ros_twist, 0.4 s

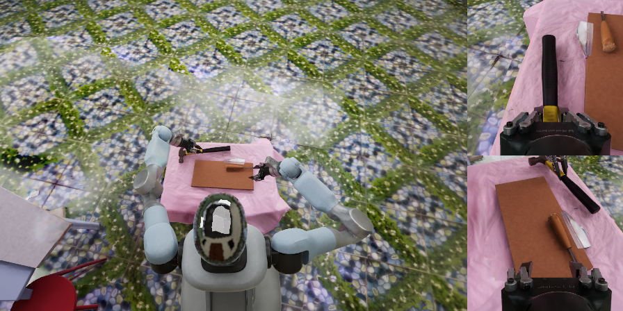R 465 -130 113, 28 55 -79, 91 -40 4, 61. L 659 172 28, 7 -64 -77, -99 -11 0, 24. Camera -109 -38 1377, 48 1 -88, -1 -100 -1

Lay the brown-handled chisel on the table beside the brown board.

right_twist: {linear: {x: 0.091, y: 0.103, z: -0.015}, angular: {x: -0.11, y: 0.08, z: 0.44}}
right_gripper: {position: 0.060}
left_twist: {linear: {x: 0.001, y: 0.001, z: -0.021}, angular: {x: 0.00, y: 0.00, z: 0.00}}
left_gripper: {position: 0.000}
